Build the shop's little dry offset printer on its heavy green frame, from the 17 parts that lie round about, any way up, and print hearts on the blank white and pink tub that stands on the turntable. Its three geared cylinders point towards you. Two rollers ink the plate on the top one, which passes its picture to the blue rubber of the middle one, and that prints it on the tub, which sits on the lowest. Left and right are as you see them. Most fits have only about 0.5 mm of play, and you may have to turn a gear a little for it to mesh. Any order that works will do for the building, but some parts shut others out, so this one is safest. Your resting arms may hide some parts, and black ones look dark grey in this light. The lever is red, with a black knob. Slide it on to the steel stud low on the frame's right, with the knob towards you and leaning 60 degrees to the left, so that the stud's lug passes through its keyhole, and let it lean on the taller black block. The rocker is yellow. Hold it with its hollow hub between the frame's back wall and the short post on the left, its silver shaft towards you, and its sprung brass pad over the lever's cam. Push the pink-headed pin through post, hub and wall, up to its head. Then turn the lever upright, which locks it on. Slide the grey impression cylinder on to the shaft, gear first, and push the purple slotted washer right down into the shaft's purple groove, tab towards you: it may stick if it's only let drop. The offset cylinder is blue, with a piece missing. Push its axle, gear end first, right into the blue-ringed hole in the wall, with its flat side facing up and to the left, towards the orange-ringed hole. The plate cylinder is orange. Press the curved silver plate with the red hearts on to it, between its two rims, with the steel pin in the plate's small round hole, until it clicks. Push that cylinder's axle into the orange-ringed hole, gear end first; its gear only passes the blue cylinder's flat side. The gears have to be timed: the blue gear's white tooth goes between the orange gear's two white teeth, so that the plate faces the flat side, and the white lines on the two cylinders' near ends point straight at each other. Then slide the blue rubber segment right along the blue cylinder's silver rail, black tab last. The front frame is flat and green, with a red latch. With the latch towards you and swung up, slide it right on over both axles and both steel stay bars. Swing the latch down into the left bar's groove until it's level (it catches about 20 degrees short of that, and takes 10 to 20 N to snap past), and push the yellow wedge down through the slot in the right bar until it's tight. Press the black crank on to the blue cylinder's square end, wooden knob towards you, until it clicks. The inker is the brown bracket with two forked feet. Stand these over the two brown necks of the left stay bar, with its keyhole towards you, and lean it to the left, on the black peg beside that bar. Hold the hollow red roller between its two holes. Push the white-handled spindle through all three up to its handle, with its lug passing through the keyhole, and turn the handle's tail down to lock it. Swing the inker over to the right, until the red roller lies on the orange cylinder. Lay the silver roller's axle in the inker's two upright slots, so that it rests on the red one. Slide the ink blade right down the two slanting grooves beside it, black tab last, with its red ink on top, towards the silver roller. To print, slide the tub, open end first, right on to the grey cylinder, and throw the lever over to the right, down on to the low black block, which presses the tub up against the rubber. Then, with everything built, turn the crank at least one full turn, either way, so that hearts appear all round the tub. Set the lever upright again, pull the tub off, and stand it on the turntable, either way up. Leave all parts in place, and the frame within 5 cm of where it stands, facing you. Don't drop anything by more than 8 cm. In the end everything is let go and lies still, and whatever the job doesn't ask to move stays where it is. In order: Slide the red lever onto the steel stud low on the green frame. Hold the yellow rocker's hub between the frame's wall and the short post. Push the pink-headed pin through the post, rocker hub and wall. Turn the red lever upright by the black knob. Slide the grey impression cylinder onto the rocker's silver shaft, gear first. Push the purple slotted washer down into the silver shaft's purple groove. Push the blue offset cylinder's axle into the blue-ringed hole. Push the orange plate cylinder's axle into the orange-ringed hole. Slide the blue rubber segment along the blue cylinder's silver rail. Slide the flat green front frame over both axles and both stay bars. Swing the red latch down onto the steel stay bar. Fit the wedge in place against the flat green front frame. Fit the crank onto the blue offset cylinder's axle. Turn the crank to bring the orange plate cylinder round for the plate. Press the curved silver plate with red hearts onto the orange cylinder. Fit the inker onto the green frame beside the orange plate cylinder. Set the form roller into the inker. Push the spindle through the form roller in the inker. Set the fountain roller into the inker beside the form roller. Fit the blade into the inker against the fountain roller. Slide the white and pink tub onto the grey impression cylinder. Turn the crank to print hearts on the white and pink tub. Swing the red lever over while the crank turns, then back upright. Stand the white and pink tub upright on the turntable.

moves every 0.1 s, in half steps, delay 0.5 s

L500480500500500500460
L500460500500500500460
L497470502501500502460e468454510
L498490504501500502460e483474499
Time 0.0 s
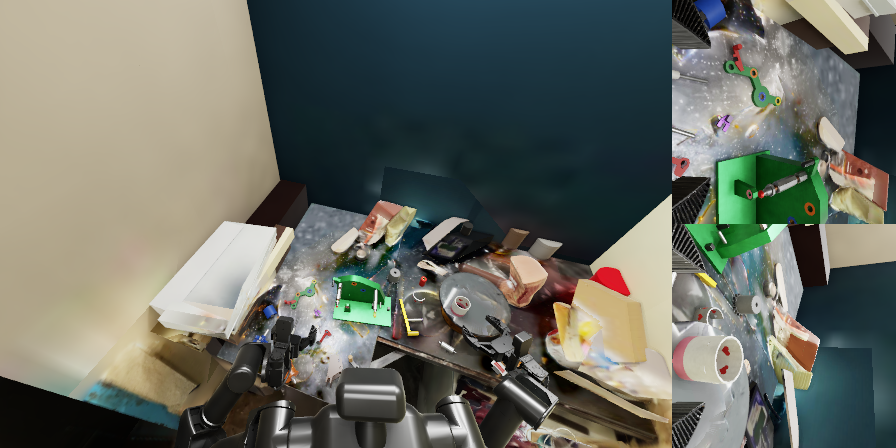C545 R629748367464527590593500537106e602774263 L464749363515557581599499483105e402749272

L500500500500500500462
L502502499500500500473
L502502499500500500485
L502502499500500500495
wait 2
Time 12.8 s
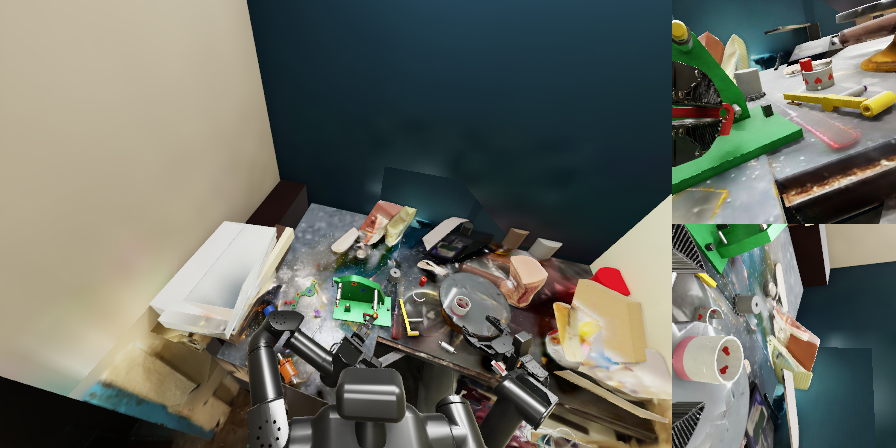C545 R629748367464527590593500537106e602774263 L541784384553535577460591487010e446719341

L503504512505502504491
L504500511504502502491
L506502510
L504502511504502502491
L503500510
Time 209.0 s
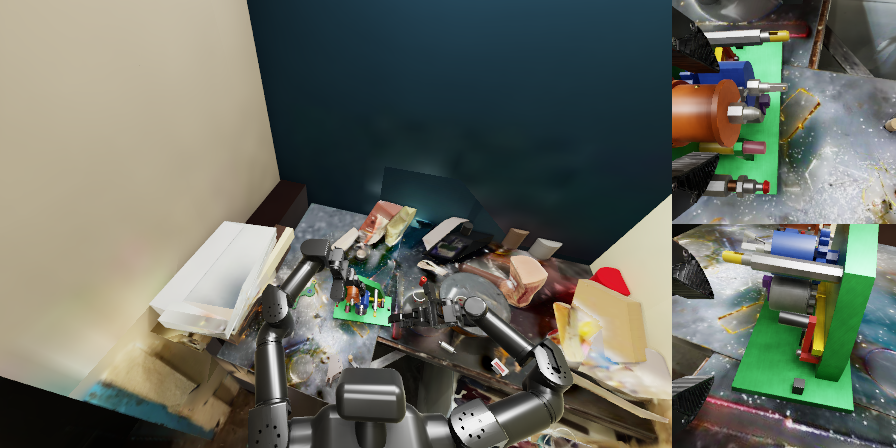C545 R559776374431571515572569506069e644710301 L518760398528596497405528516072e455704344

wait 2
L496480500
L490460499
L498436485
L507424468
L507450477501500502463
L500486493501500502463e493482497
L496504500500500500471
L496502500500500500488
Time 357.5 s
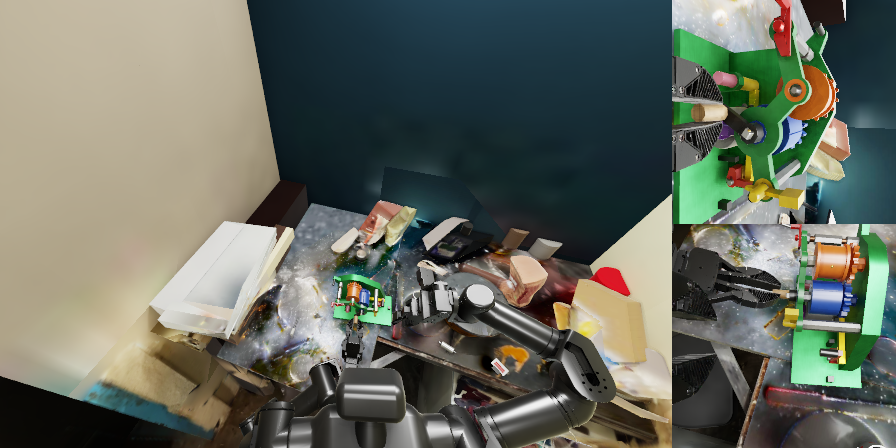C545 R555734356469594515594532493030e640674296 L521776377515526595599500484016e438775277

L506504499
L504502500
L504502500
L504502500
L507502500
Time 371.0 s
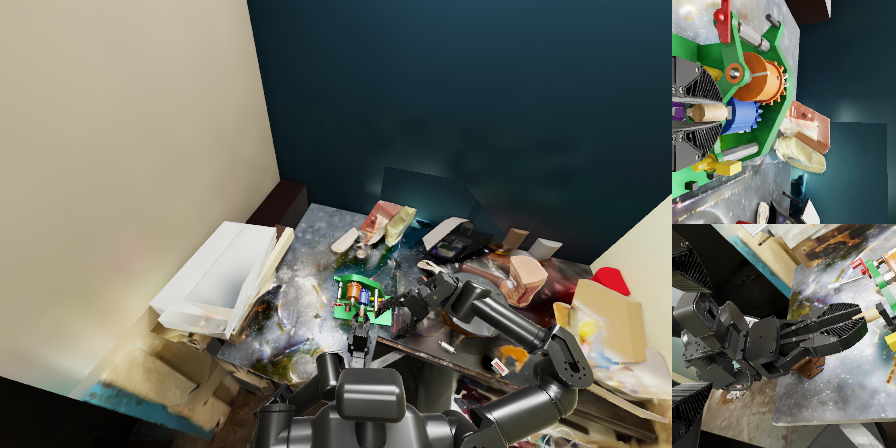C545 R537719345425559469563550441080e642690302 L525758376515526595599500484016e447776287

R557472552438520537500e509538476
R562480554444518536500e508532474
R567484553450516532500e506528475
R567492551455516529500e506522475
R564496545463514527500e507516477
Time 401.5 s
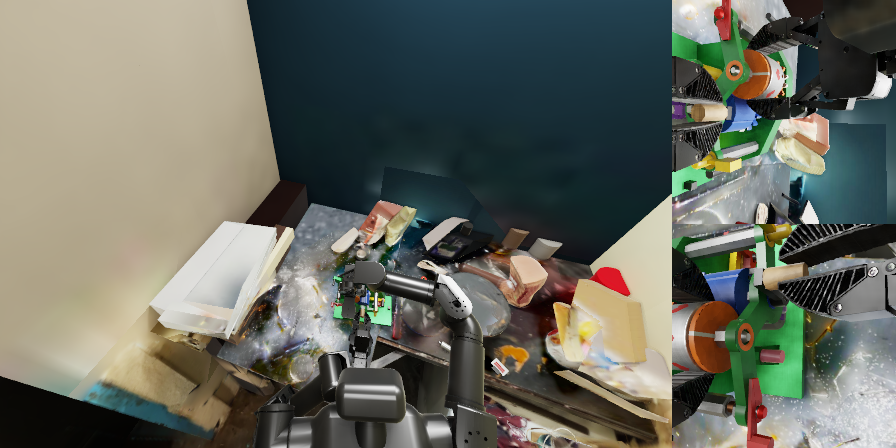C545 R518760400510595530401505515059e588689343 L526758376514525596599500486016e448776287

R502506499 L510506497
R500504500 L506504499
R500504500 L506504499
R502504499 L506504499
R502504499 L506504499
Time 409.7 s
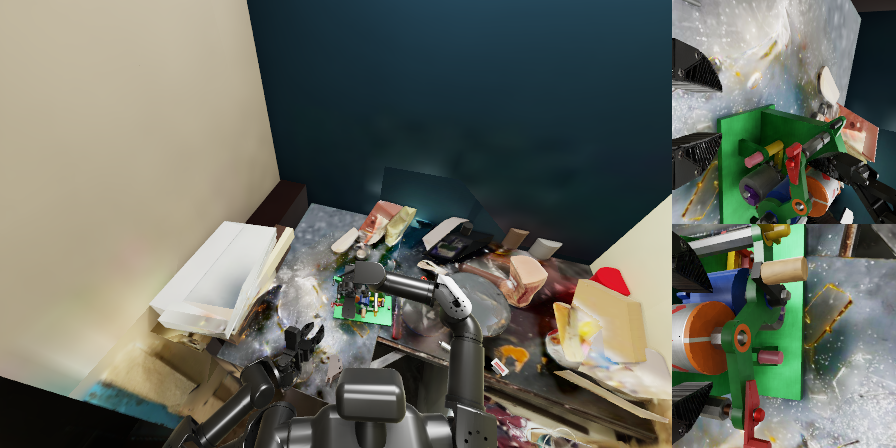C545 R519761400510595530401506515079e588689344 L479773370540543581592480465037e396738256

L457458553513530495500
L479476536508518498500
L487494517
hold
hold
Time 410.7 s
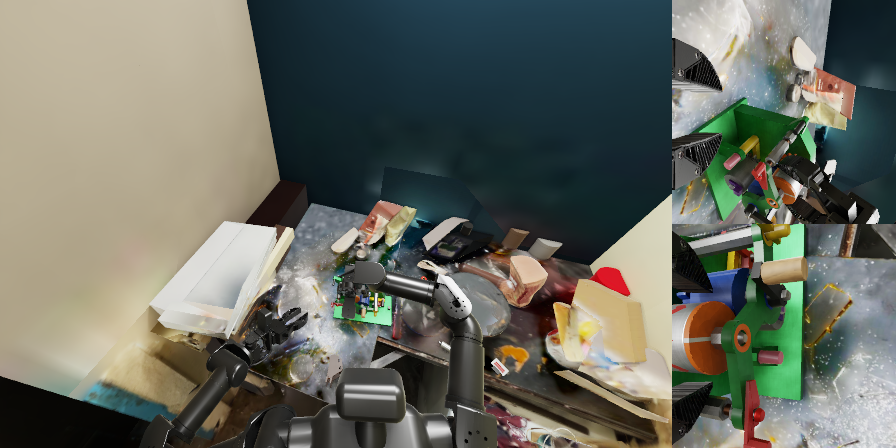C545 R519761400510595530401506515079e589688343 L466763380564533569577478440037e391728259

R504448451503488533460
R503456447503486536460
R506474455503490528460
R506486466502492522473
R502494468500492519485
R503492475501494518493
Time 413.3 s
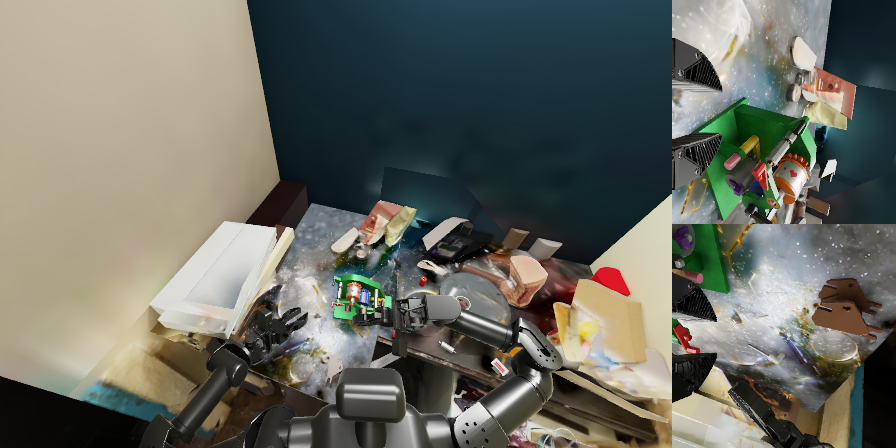C545 R518749363427565519432428487028e638703312 L466763380564532569577478440037e391727259

R505522476495496515500
R505520481496496512500
R506522483496496512500
R506522483496498512500
R505526481494498513500
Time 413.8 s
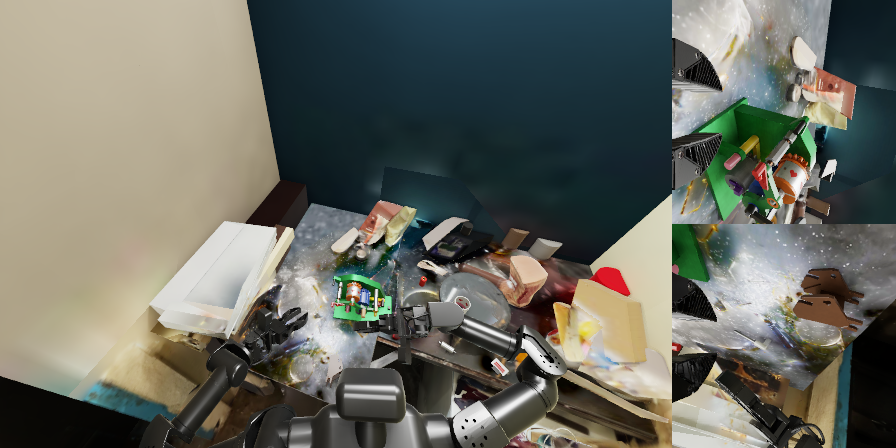C545 R518753357417555513444418486028e641706307 L466763380564532569577478440037e391727259

R505524481494496513500
R506526483494496513500
R506526483496498512500
R505528481496498512500
R505528481494498513500
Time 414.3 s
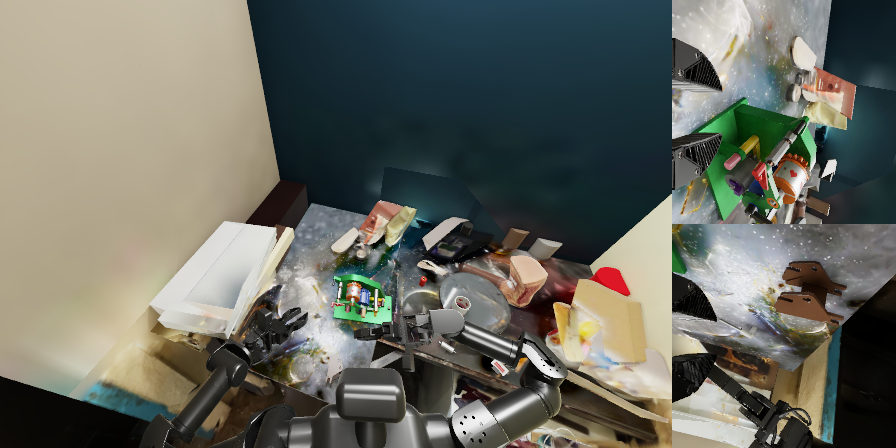C545 R518757352410544508455411487028e643709304 L466763380564532569577478440037e391727259

R506528483493498511500
R503528482493496511500
R502520487496498509500
R502522487496498509500
R503524486494498510500
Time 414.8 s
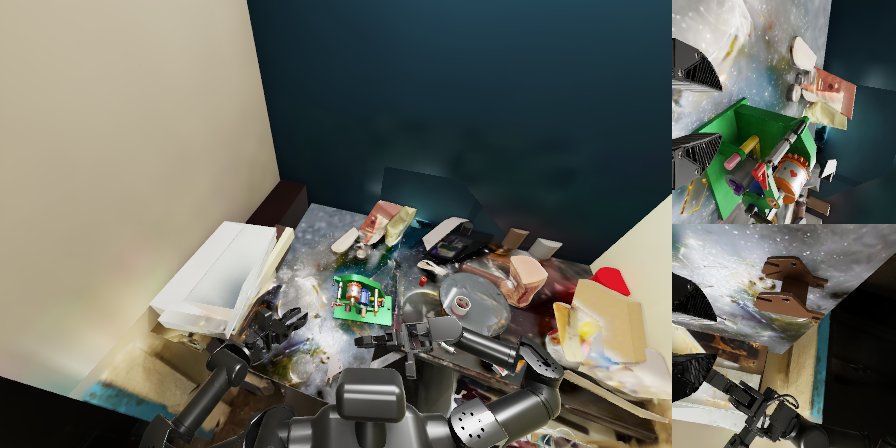C545 R518763347405532504468406489028e643713303 L466763380564532569577478440037e391727259

R504530484494498510500
R501530483494498510500
R501530483494498510500
R502526485494498510500
R501520490497500507500
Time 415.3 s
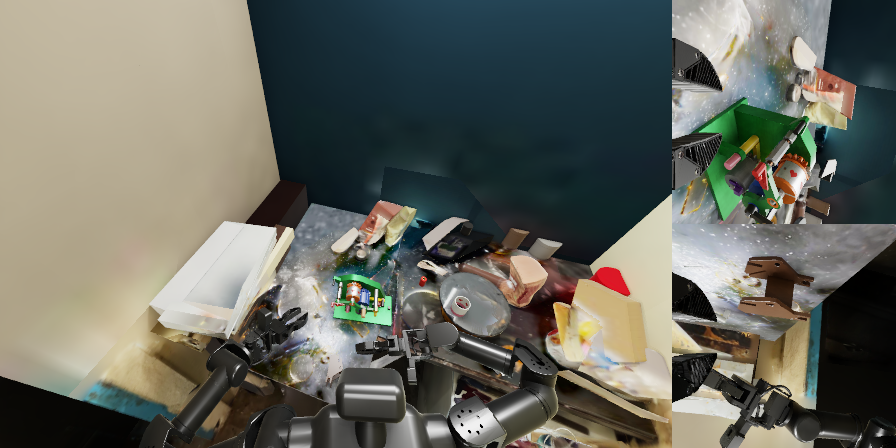C545 R519768343403522500478403492028e642716303 L466763380564532569577478440037e391727259

R500520493498500504500
R502518492496498505500
R502520492496498505500
R502520492496500505500e496520498
R500518493498500504500e495520496
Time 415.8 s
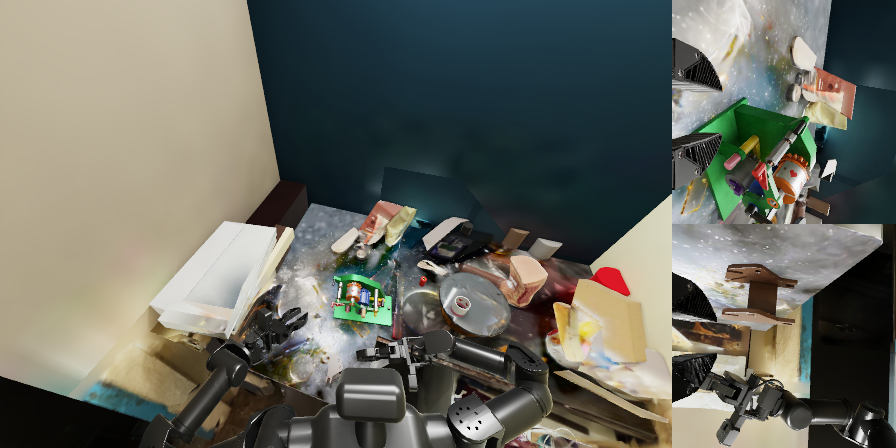C545 R519774339401513498487401495028e641720304 L466763380564532569577478440037e391727259

R501514495499500505500
R501510497
R501512497498500504500
R500510496
R501512495
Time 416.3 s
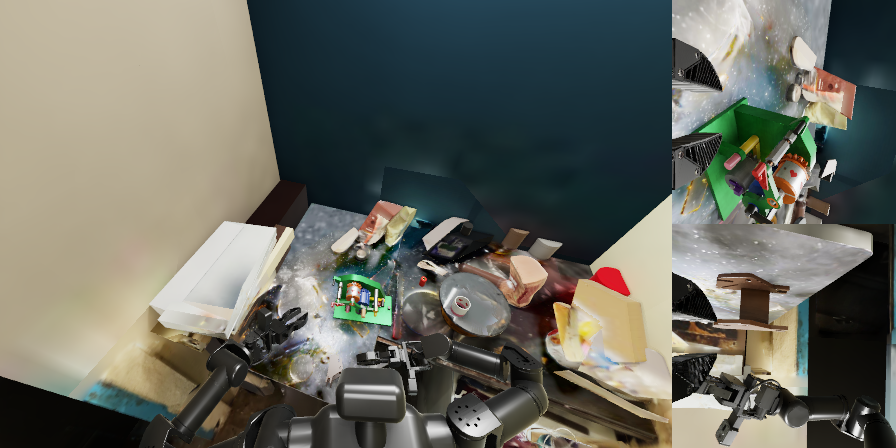C545 R519778337400509496491400497028e640724304 L466763380564532569577478440037e391727259

R502510496499500503500
R502510496
R500512496498500504500
R500510496
R501512495498498501500
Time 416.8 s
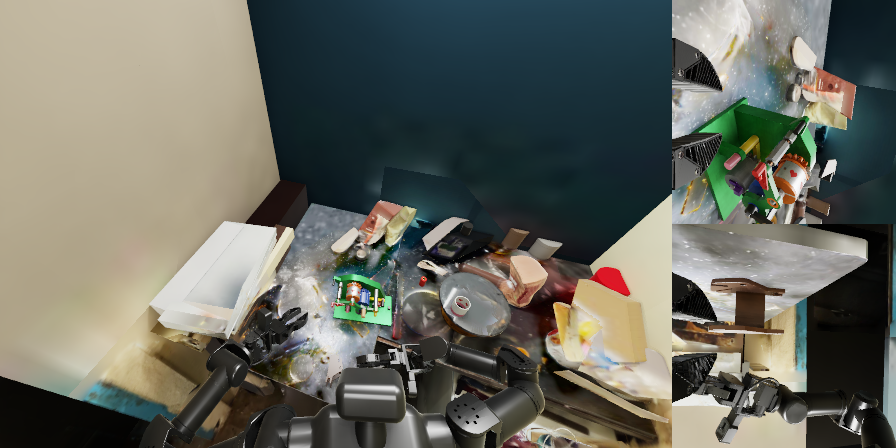C545 R519780336400505496495400498028e639726305 L466763380564532569577478440037e391727259

R502512496499498503500
R501512497
R500512496497500502500
R501506497
R502504499
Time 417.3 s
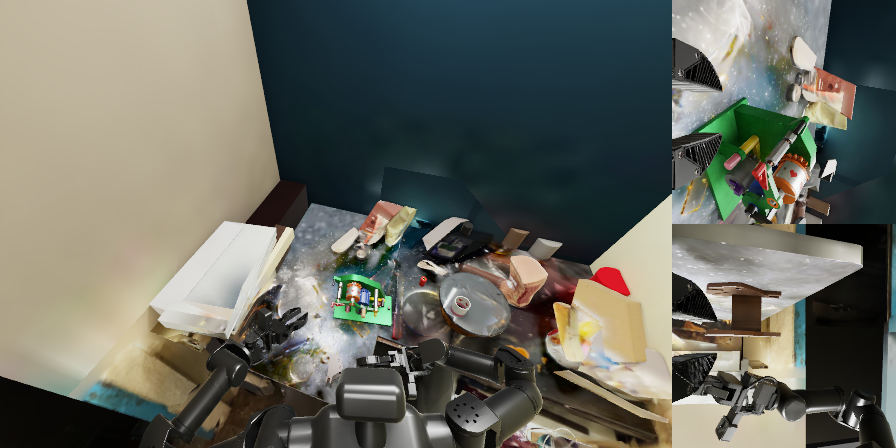C545 R519782335400502495498400499028e638728305 L466763380564532569577478440037e391727259

hold
hold
hold
R487502498
R476500498500502500500
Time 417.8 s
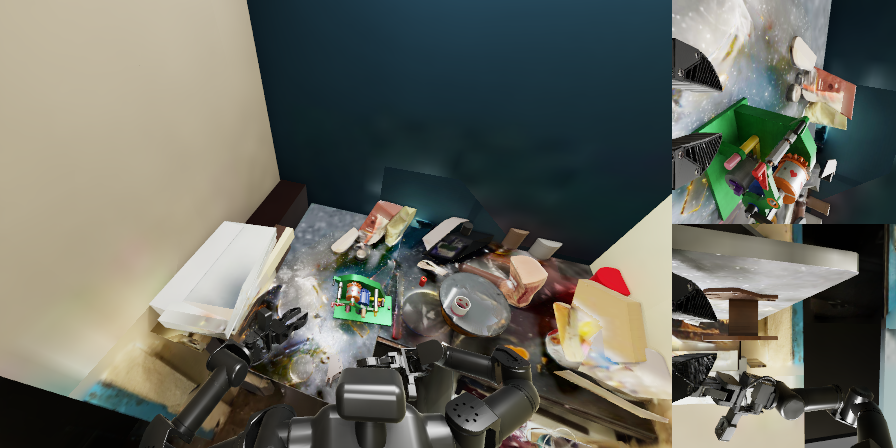C545 R519783335400500495500400500028e637729306 L466763380564532569577478440037e391727259

R472500496
R474498495501502502500
R470498497
R469498495500502500500
R470498497
R475498497500502500500
R480496498
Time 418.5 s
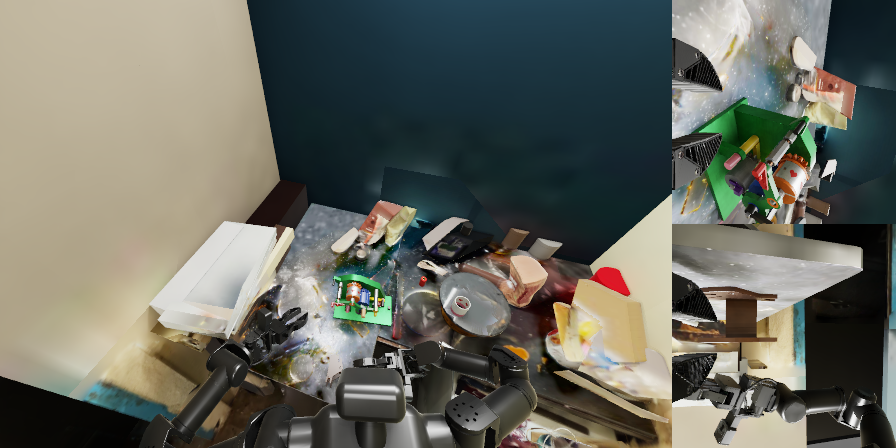C545 R515784335400500496500400500028e636731307 L466763380564532569577478440037e391727259

R482496497
R481498500501502502500
R481498500
R482498497
R483498499
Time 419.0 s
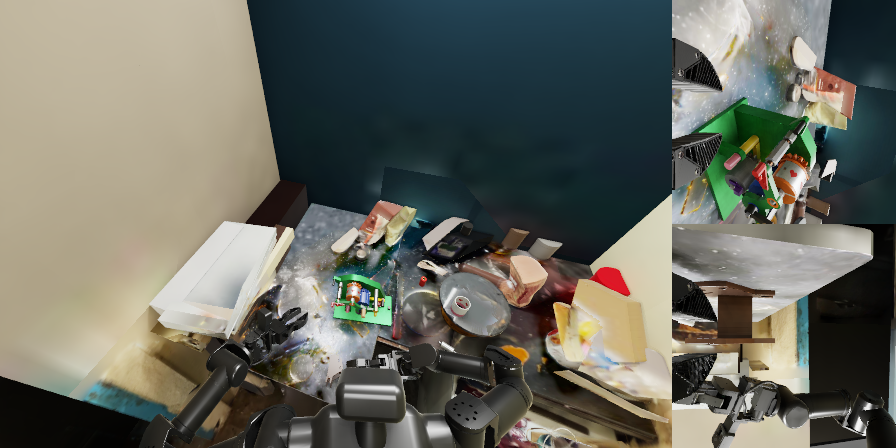C545 R508784334400500498500400500028e634733308 L466763380564532569577478440037e391727259

R484498500
R487498501
R489498502
R489498502
R488498500
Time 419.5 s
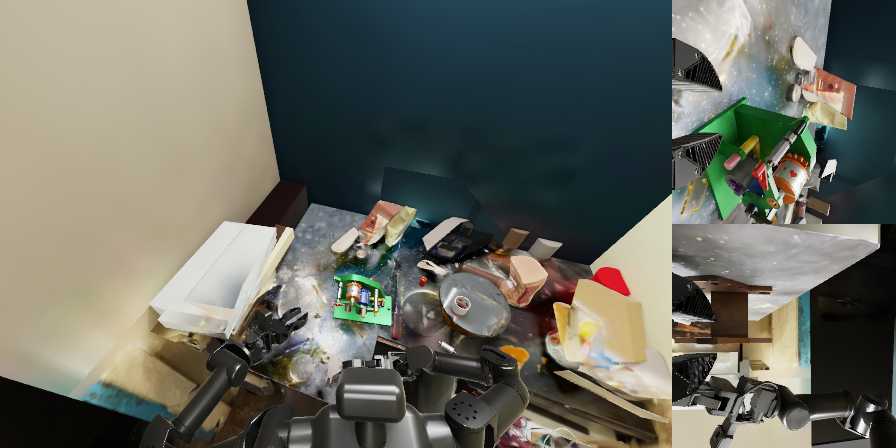C545 R504784333400500499500400500028e632735309 L466763380564532569577478440037e391727259

R488498500
R490498499
R491498501
R489498502
R489498502
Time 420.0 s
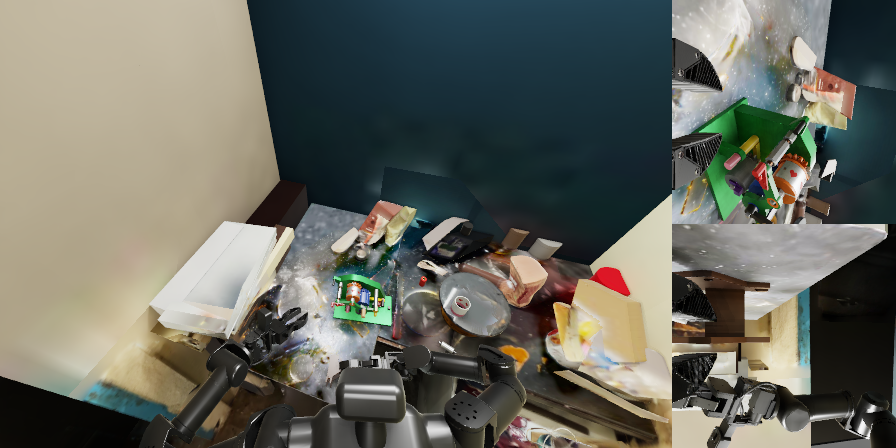C545 R501784334400500499500400500028e631736310 L466763380564532569577478440037e391727259

R489498502
R489500502
R491500501
hold
hold
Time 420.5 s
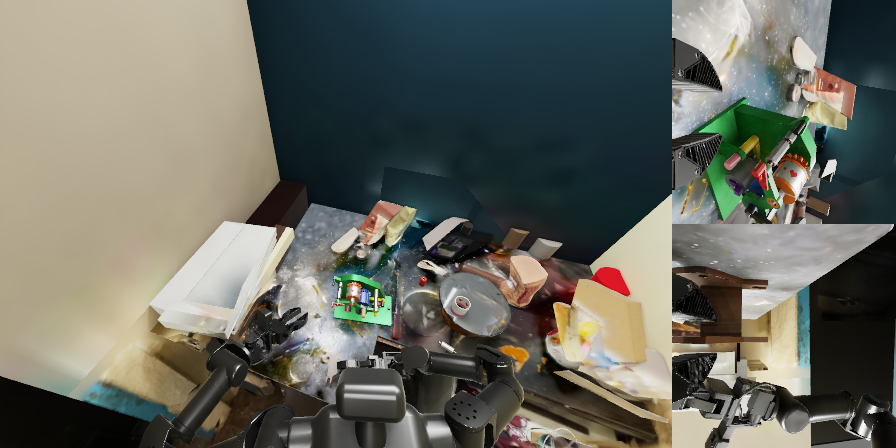C545 R499784333400500499500400500028e630737311 L466763380564532569577478440037e391727259

hold
hold
R501498502500502500471
R500498500500502500471
R501500497500500500481
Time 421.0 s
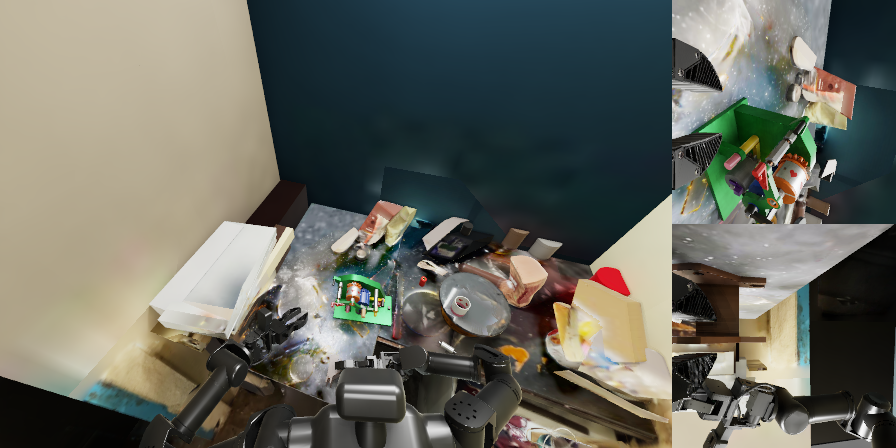C545 R498784333400500499500400500028e629737311 L466763380564532569577478440037e391727259

R502504499502500499494
R502504499502500499494
R502504499499500498494
hold
hold
hold
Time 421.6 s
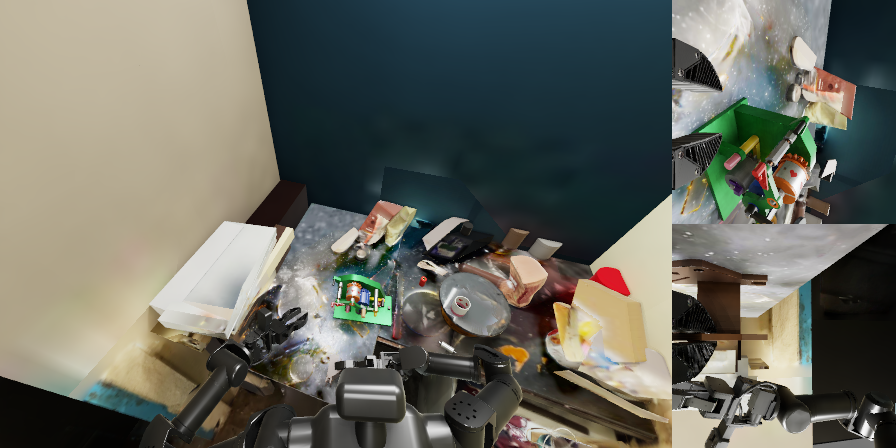C545 R497783333400499499501400500006e629738311 L466763380564532569577478440037e391727259

hold
hold
hold
hold
hold
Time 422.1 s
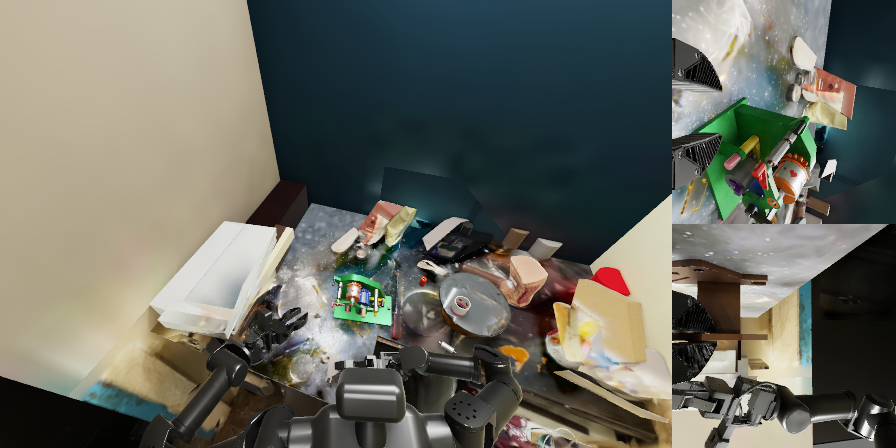C545 R497783334400499499501400500006e630736311 L466763380564532569577478440037e391727259

R502480499
R502458499
R499424514511498498494
R497402530520494495494
R495390547530492491494
R494388552537490487494
R493396555539490488494
R493404558539490488494
R493416558537488487494
R493420558537488487494
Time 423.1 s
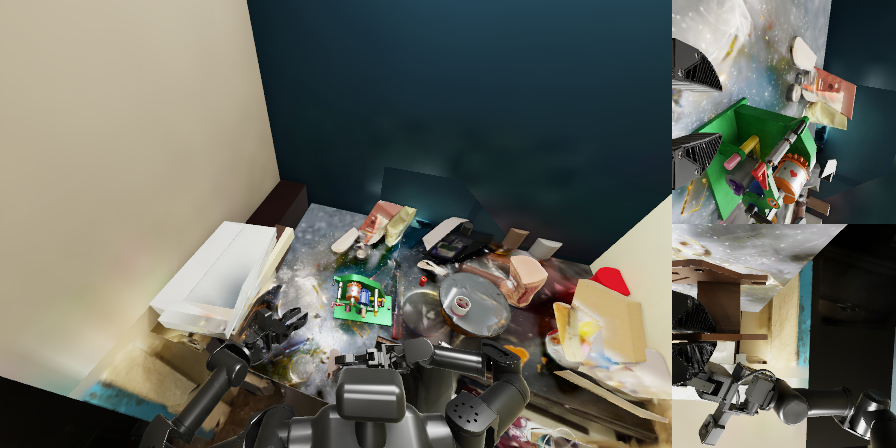C545 R498768338400507496493401490006e632729313 L466763380564532569577478440037e391727259

R493428558538490486494
R492434556538490486494
R492440556538490486494
R492446556538490486494
R492458545529492490494
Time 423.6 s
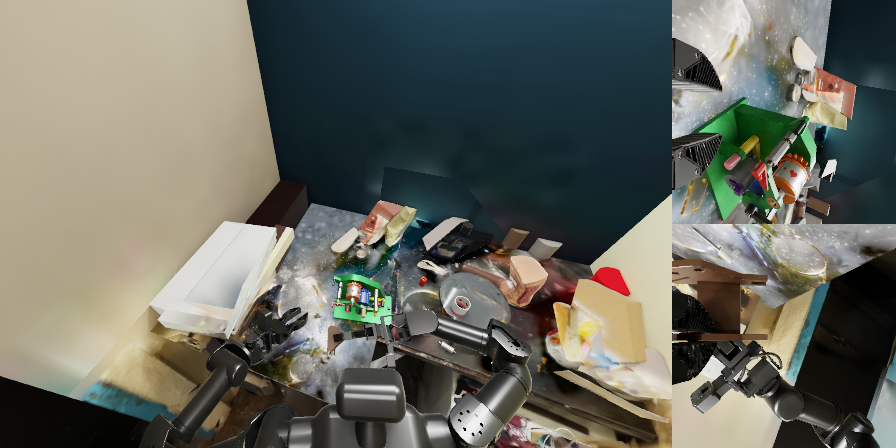C545 R497748351403523491483411458006e630715320 L466763380564532569577478440037e391727259

R491468531519494493494
R494478525518494494494
R494476525518494494494
R495482515511496496494
R493482516512494497494e486494511
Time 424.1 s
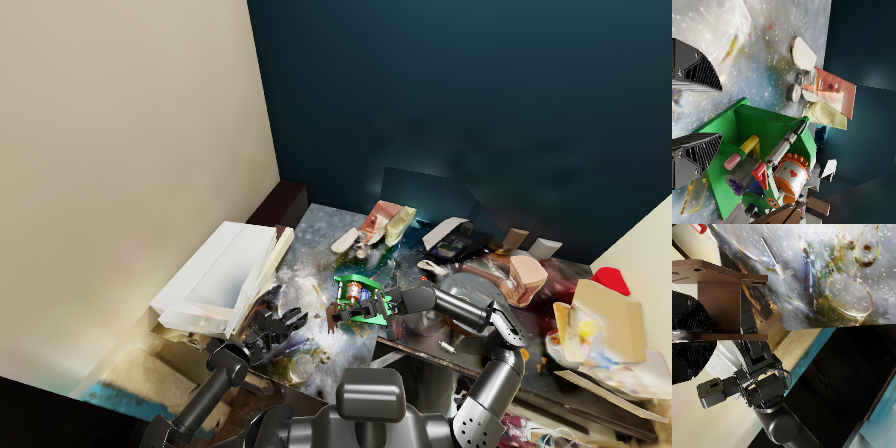C545 R496736365408539493477431431006e624704328 L466763380564532569577478440037e391727259

R494486522518494494494e482492513
R492482526518494494494
R493484520516494495494
R494484525518494494494
R494488525519492493494
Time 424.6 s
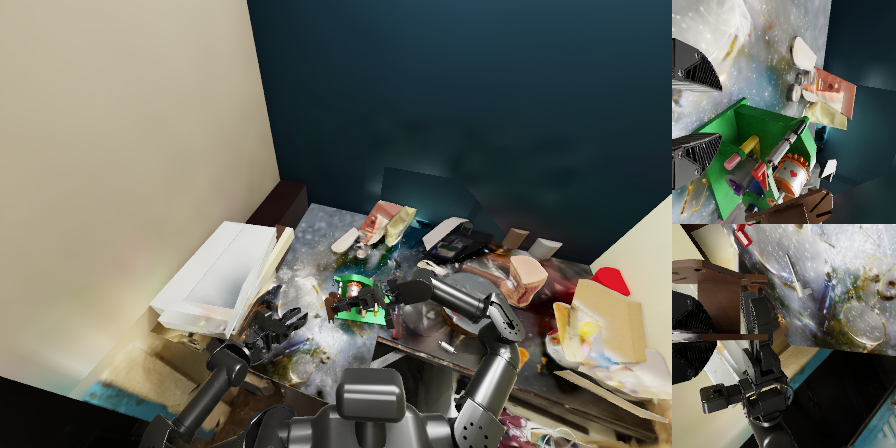C545 R495734370411546495475443422006e619699332 L466763380564532569577478440037e391727259

R492488526519492493494
R493492520516494492494
R493496520516494492494
R493498523518494494494
R494500525518494494494
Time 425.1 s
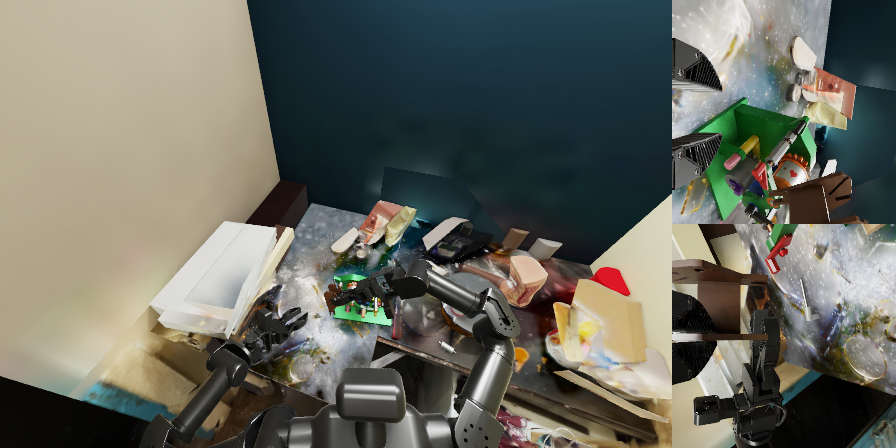C545 R495732378415552498476458413006e615696334 L466763380564532569577478440037e391727259

R493498520515494494494
R492502519515494494494
R493508520516494492494
R495510519515494494494
R495508515513494495494
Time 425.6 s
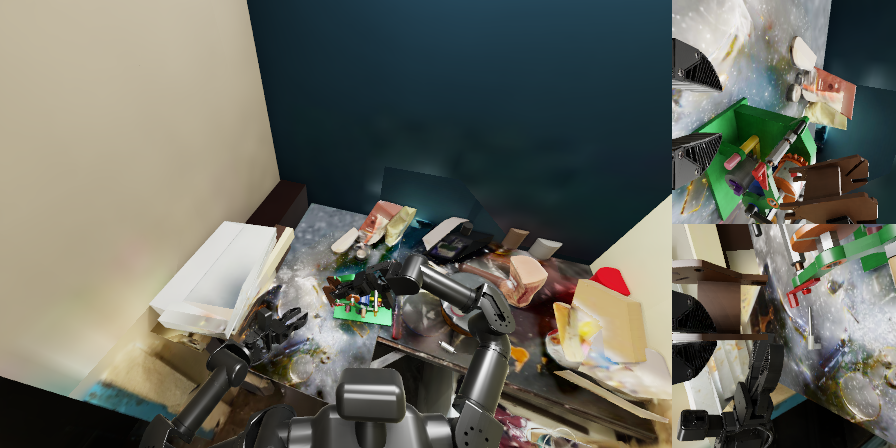C545 R494732385419558504477474406006e611692336 L466763380564532569577478440037e391727259

R494506513511494496494
R493502504506496499494
R497504502503498501494
R501510502503498498494
R503514501
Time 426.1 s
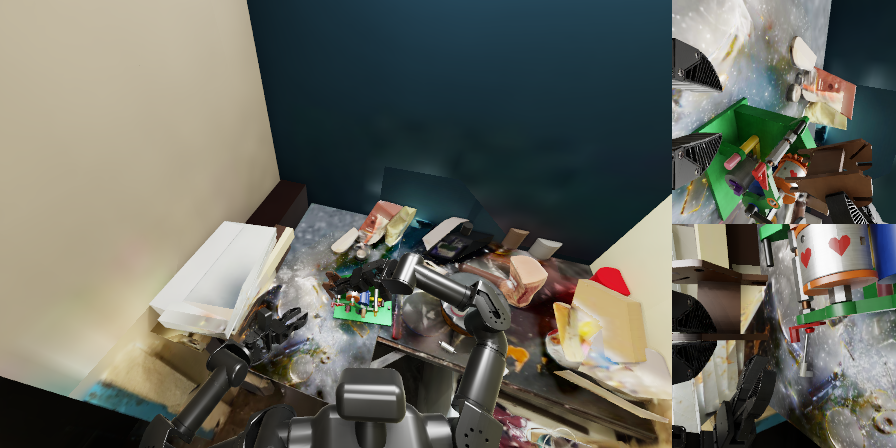C545 R494735391423563509480489403006e608691337 L466763380564532569577478440037e391727259

R502512499502496499494
R500510500503496501494
R500510500503498501494
R501510497
R501508497502498499494
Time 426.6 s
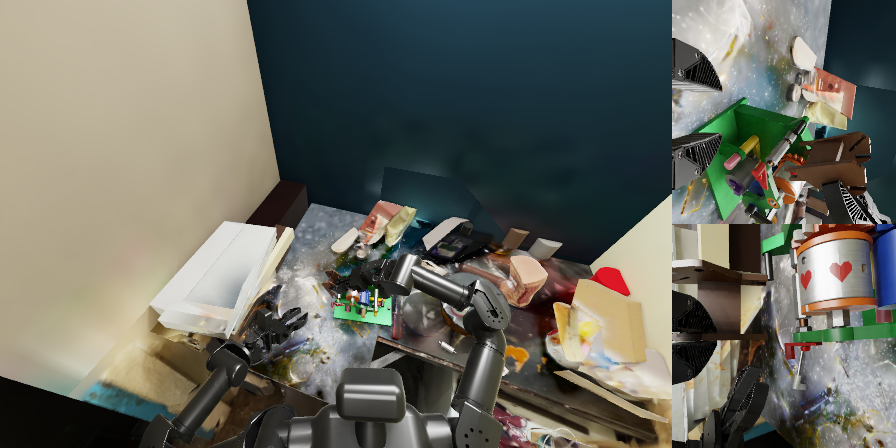C545 R494737393424564511481494402006e608691338 L466763380564532569577478440037e391727259

R500508500
R500506500502498499494
R499506498
R499506498502498499494
R499508498503498501494
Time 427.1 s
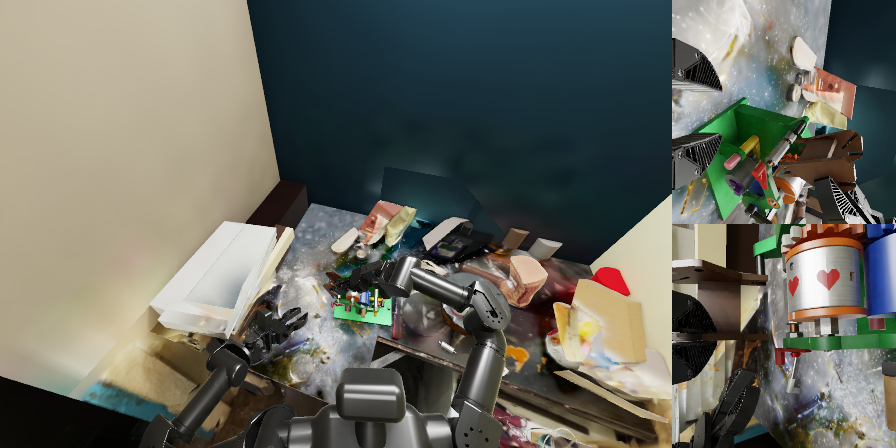C545 R495740394424564511482496402006e608692338 L466763380564532569577478440037e391727259

R499508498503496501494
R502508499
R499506498502498499494
R499506498
hold
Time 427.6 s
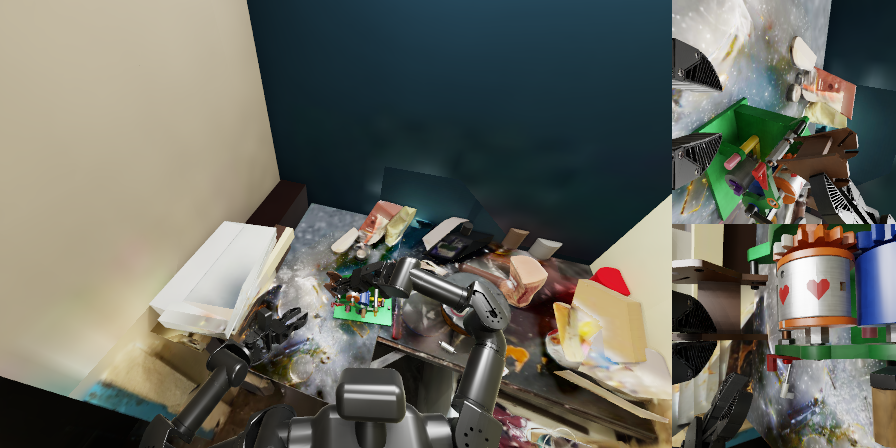C545 R495741394425565512482498402006e608692338 L466763380564532569577478440037e391727259

hold
hold
hold
hold
hold
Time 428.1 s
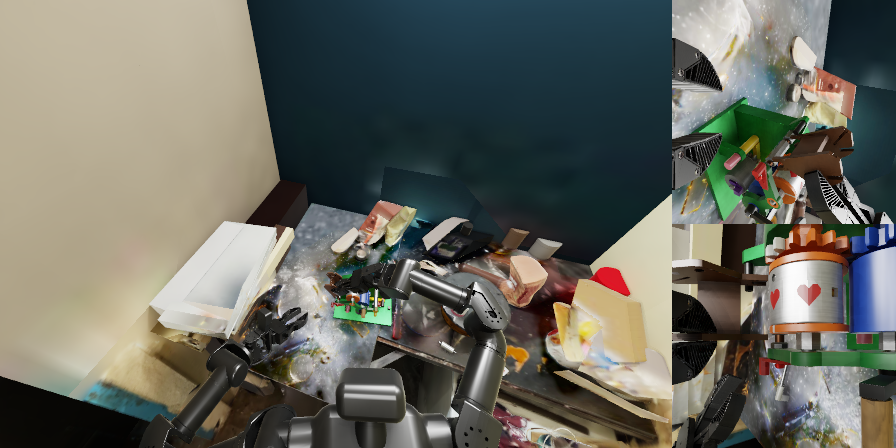C545 R496744395425565513483500401006e608693338 L466763380564532569577478440037e391727259

hold
R502500499
R503500498
R504504500
R504506500
R503506498
R502504499
R502504499
R503506501
R504508500
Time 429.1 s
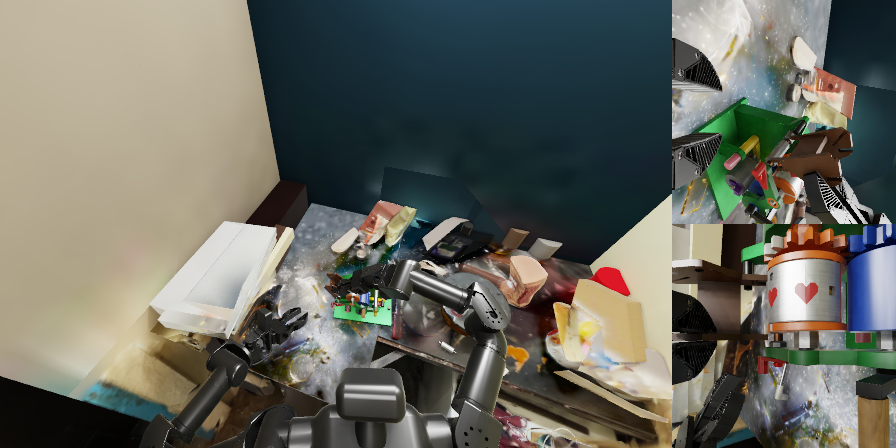C545 R496744395425565512484500401006e609694337 L466763380564532569577478440037e391727259

R504506500
R502506499
R503506501
R504506500
R504508500
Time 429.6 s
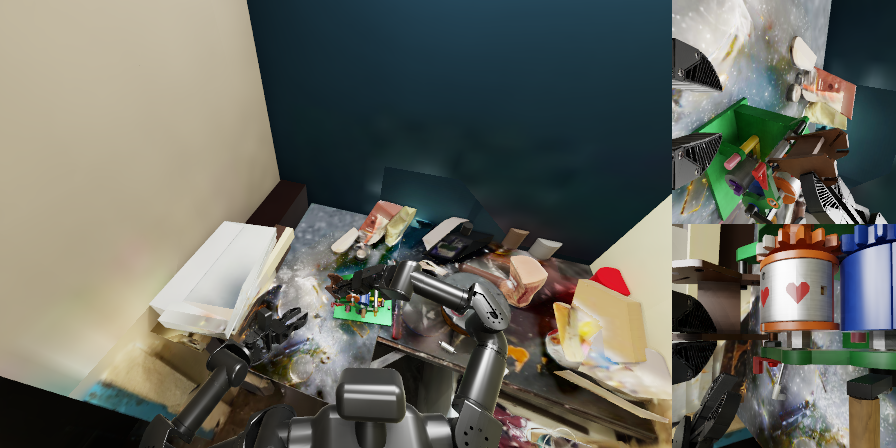C545 R497745394425565512484500401006e610694337 L466763380564532569577478440037e391727259

R504508500
R504510500
R506510499
R506510499
R507510500500498500494
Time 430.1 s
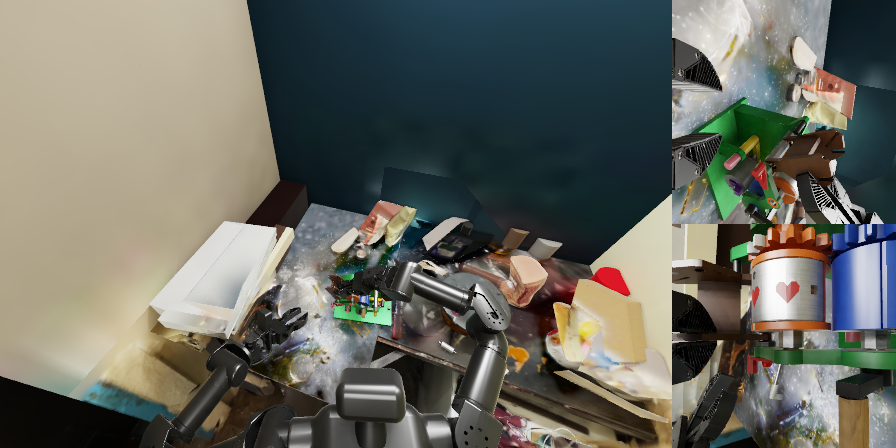C545 R497746394425565512484500401006e610695337 L466763380564532569577478440037e391727259

R505512501501496502494
R505512501
R505508501500502500494
R506508499501508495494
R508508498501510495494
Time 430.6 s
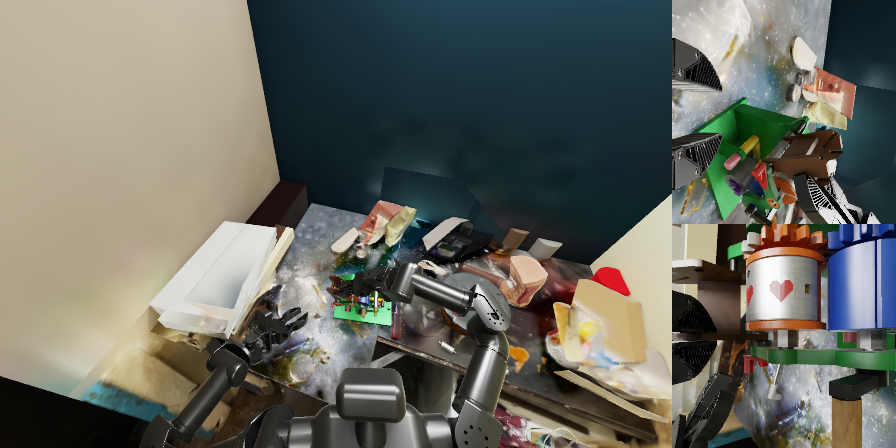C545 R498748394424564512485501401006e611696336 L466763380564532569577478440037e391727259

R506504499501506497494
R506504499
R500500500500500500493
hold
hold
